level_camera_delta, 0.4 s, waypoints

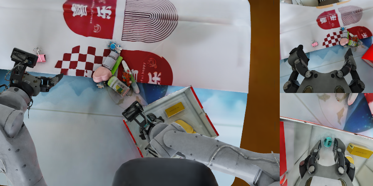R 24 1258 128, -27 91 30, 73 -1 68, 40. L -308 1063 289, 25 61 75, 94 2 -33, 121. Camera 1287, 0 98 19, 100 0 0

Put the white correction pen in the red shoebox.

R497443499499500500501
